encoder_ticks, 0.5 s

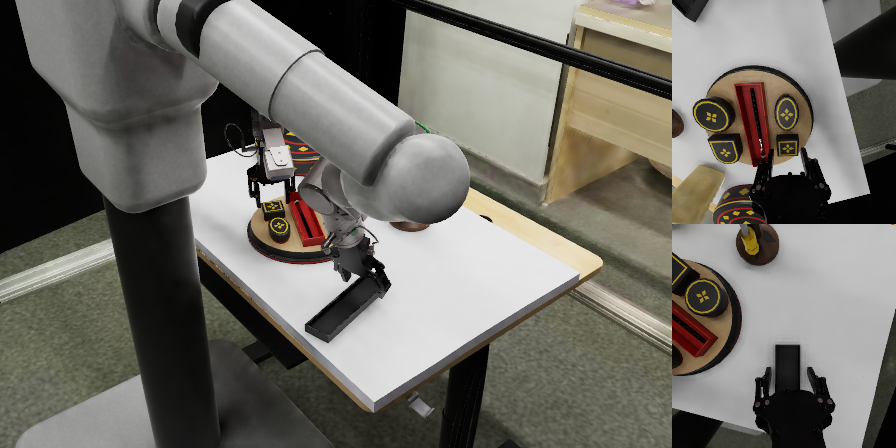R joints 38 66 -95 -120 90 19 -48, 264 -210 33, 33 10 -94, 27 -96 0, 65. L joints -58 32 100 -110 15 57 -65, 269 75 63, 1 1 -100, -91 41 -1, 49. Camera -359 -932 783, 51 66 -55, 79 -61 0
2477,2795,971,682,3074,2262,1500,65,1384,2410,3185,797,2222,2700,1310,49

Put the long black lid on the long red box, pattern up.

2466,2776,964,711,3061,2249,1511,66,1384,2410,3185,796,2221,2700,1310,47
